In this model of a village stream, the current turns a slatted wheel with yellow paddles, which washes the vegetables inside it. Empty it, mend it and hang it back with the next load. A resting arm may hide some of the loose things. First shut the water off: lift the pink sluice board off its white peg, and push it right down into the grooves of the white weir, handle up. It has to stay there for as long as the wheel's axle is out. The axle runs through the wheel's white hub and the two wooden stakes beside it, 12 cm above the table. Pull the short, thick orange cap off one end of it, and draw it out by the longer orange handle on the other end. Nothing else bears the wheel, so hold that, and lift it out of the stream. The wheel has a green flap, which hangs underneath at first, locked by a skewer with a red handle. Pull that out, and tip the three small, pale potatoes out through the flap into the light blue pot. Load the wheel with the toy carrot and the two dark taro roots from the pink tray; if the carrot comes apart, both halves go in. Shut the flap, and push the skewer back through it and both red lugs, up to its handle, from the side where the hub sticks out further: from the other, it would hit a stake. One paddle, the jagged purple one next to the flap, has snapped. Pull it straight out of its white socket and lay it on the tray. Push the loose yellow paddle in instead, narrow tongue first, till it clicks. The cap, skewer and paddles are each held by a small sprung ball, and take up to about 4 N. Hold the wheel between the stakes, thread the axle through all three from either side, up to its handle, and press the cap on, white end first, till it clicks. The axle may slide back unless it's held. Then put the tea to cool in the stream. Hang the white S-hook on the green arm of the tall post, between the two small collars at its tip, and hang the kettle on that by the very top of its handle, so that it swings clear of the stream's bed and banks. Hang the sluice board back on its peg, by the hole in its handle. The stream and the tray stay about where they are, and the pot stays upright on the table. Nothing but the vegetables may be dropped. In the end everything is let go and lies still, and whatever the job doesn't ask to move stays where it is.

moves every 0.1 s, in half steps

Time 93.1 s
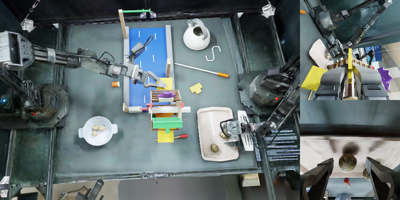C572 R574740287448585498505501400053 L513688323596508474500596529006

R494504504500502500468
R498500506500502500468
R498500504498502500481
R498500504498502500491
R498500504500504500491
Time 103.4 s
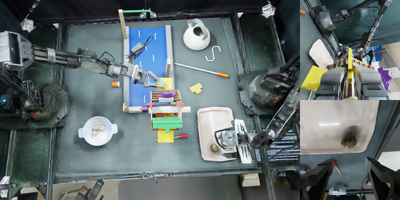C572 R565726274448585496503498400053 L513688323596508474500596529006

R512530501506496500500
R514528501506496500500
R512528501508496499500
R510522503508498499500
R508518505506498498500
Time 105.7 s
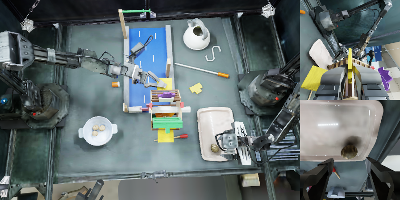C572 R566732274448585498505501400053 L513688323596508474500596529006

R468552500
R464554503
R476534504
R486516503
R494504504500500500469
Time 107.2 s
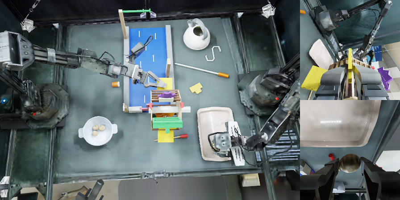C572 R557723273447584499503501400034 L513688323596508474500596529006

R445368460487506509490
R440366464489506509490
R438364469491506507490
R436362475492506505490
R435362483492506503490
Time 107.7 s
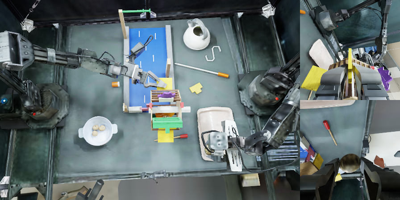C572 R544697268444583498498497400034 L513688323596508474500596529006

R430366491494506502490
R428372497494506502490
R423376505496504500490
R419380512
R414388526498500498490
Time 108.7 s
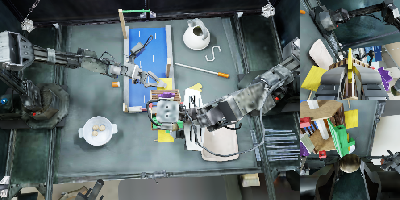C572 R512663282452587505496503400034 L513688323596508474500596529006

R479494537506496494490
R491510537511494491490
R495516540511494489490
R495516538509496491490
R496508522504496494490
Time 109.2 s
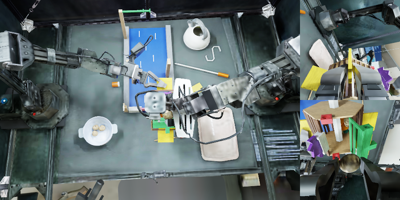C572 R510667292459591511498511401034 L513688323596508474500596529006

R501512512502496496490
R504514506
R502514504502496500490
R502506506
R502500504500496502490
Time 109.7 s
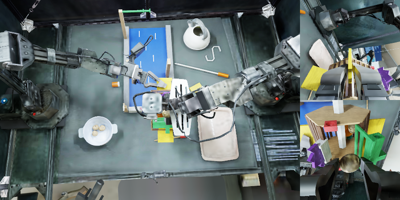C572 R510673294463592513499514401034 L513688323596508474500596529006

R502496506
R504494504500496504490
R504494502
R502488500
R502484498498496504490
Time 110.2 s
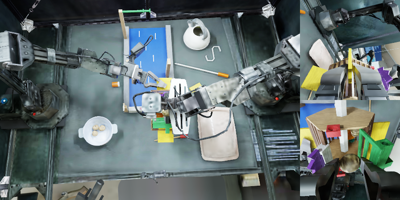C572 R510676296464592514500515401034 L513688323596508474500596529006

R502482496498496504490
R502480496498496504490
R500480496498498506490
R502480496498498506490
R500482496
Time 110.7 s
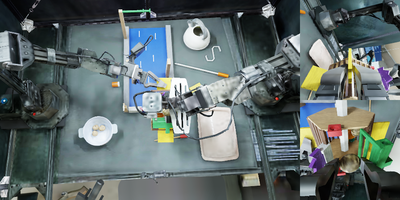C572 R511675296464592514500515401034 L513688323596508474500596529006

R500488496
R500492496
R500494496
R500496498
R500496498
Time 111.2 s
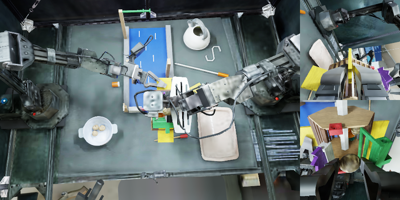C572 R511674296463592513500514401034 L513688323596508474500596529006

hold
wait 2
R500512502
R500524506500498498490
R502524506
R501518508
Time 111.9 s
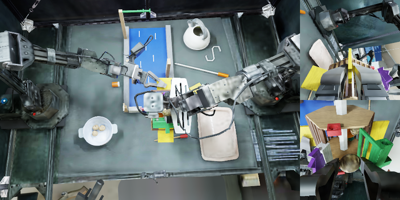C572 R510676296462592512502514401034 L513688323596508474500596529006

R502512506500502496514
R501512508500502498508
R502510506
R502506500
hold
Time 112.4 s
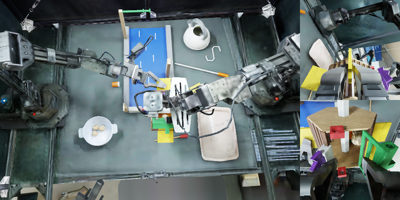C572 R510677297462592512501514401041 L513688323596508474500596529006

hold
hold
R501474490
R502444478498502502500
R498434472
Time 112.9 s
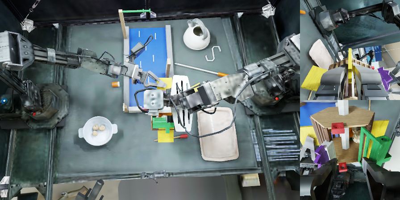C572 R511673296463592513500514401041 L513688323596508474500596529006

R498446446495498514500
R499458428492500522500
R500460420490498525500
R514470419490496529500
R528478424488494531500
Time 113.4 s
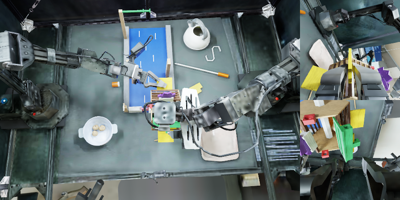C572 R512665282449586507498508400041 L513688323596508474500596529006

R539490425488492529500
R547514437492488526500 L498498498492502499494
R552532450494486522500 L498498500482502501494
R553544458495486520500 L496500500476504500494
R534530472495490514500 L498506502482502501494
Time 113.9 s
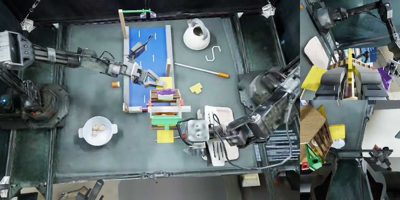C572 R522669271436577499504501400041 L513686323596505472501598520006

R529540482497490510495 L496510502482504503494
R531556490499488510495 L494512500478504502494
R537570489499486510500 L494512500476504502494
R527550488500488506500 L494516498484504503494
R520552495500490504500 L494514498482504503494
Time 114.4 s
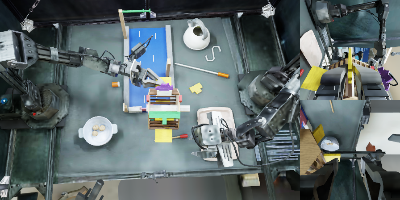C572 R530681269432573491512499401037 L512685323595499469502600504006

R518564503500490502500 L492514497478504504494
R522578508502490500500 L490514495474504504494
R514556503502492500500 L492516495482502505494
R509556511502494498500 L492514495482502505494
R509566517502496498500 L490512495478504504494
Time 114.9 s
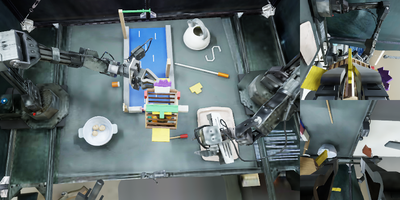C572 R534694271433573487517499402037 L511685321594495467501599488006

R510578523502496496500 L488512493474504504494
R505556518 L492514497482502505494
R503558520504498494500 L490514495482502505494
R502570526505500492500 L489512491478504504494
R504586532505500490500 L487512489474504504494
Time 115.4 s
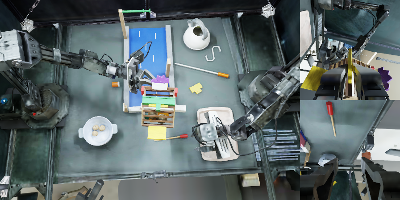C572 R536707276435575487519499402037 L509685320593490466500596471006

R500564524505500492500 L491514491480502505494
R502564524505500490500 L489514489480502505494
R504574530505502488500 L485512485478506504494
R504582534505504486500 L483512483475506506494
R502564528505504488500 L487512485482504505494
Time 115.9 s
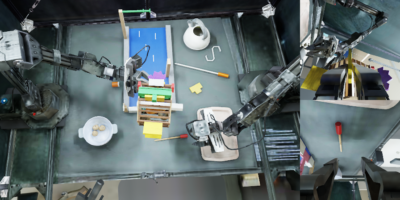C572 R537720282440579489518499402037 L506684319593485466498590456006

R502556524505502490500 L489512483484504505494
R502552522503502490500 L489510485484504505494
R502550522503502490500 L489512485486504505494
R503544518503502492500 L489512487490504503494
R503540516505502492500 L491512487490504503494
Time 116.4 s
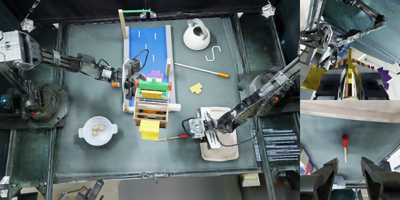C572 R537728286444582490516499401037 L504684317592483466497585448006

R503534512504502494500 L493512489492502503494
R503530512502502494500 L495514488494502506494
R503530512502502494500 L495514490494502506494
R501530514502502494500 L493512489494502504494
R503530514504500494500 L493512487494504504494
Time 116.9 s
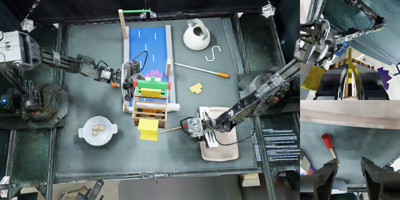C572 R537732287446584491515499401037 L503684317592482467496583444006

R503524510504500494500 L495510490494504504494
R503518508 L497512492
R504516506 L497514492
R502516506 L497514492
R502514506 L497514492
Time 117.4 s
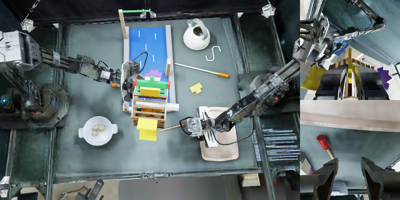C572 R537733288447584492515499401037 L503684316592481466496582442006

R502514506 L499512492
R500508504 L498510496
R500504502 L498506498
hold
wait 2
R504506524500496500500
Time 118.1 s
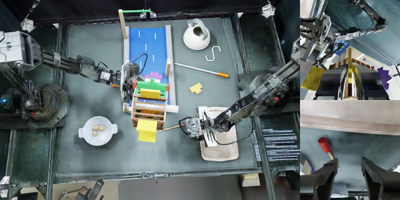C572 R538735289448585492516501401037 L503685316592482466494581442006

R509512549500492500500
R509510567498490502500
R509508569498488502500
R505502542498494502500
R503498516
